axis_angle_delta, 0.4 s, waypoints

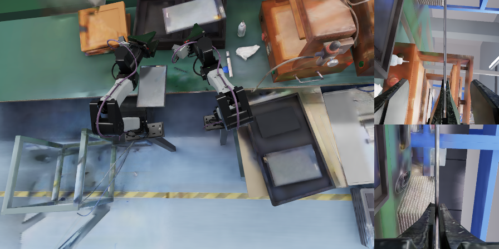R 385 -130 430, 93 37 -9, 9 1 100, 3. L 373 61 425, 87 -48 -10, 10 -4 99, 53. Camera -266 -146 1281, 24 11 -96, -10 -98 -14

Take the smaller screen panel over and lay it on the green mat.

right position: 0.4 2.0 0.6; rotation: 0.04 -0.62 0.78 3.6; gripper: 0.0
left position: -1.1 -0.6 1.0; rotation: -0.57 -0.67 -0.48 3.7; gripper: 5.3
